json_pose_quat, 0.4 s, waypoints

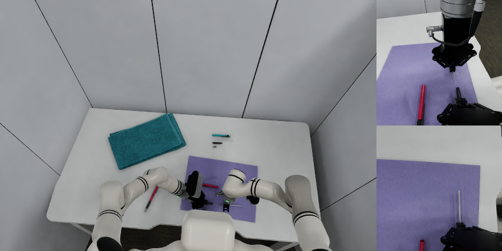R 288 -91 27, 0 -1 -100, -100 5 0, 2. L 292 -3 28, -4 -61 -79, -99 12 -4, 9. Camera -44 44 1316, 48 3 -87, 5 -100 -1
{"right": {"position": [0.288, -0.091, 0.027], "rotation": [0.001, 0.691, -0.723, 0.003], "gripper": 0.002}, "left": {"position": [0.292, -0.003, 0.028], "rotation": [0.228, 0.624, -0.712, 0.227], "gripper": 0.009}}

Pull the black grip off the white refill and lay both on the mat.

{"right": {"rotation": [0.002, 0.690, -0.724, 0.003], "gripper": 0.000}, "left": {"position": [0.293, -0.002, 0.028], "rotation": [0.227, 0.625, -0.711, 0.227], "gripper": 0.000}}
